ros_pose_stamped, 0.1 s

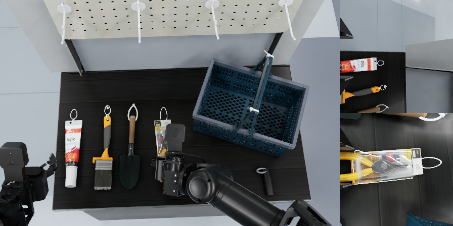R 425 -21 19, 38 7 -92, -3 -100 -9, 47. L 408 295 221, 71 -3 -70, -4 -100 1, 57. Camera 147 -12 1186, 35 -2 -94, -7 -100 0
right_pose: {position: {x: 0.4247, y: -0.0211, z: 0.0194}, orientation: {x: -0.980, y: 0.026, z: -0.191, w: 0.040}}
right_gripper: {position: 0.0473}
left_pose: {position: {x: 0.4084, y: 0.2949, z: 0.2209}, orientation: {x: 0.923, y: -0.015, z: 0.384, w: 0.010}}
left_gripper: {position: 0.0571}

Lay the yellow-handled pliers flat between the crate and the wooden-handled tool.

right_pose: {position: {x: 0.4238, y: -0.0200, z: 0.0186}, orientation: {x: -0.981, y: 0.025, z: -0.190, w: 0.040}}
right_gripper: {position: 0.0667}
left_pose: {position: {x: 0.4085, y: 0.2950, z: 0.2208}, orientation: {x: 0.923, y: -0.015, z: 0.384, w: 0.010}}
left_gripper: {position: 0.0578}
